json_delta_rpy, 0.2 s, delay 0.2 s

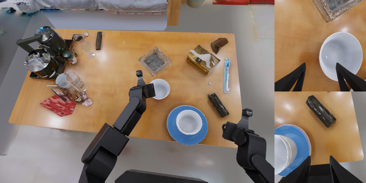R 553 -242 142, 44 9 -89, -17 -97 -19, 35. L 724 134 92, 46 -14 -88, 16 -96 24, 57. Base. Camera 385 51 932, 36 15 -92, 12 -99 -11

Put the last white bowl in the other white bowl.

{"right": {"grip": 0.36}, "left": {"position": {"x": 5.3, "y": -0.7, "z": -12.6}, "rotation": {"roll": 0.0, "pitch": 0.2, "yaw": 0.0}, "grip": 0.55}}
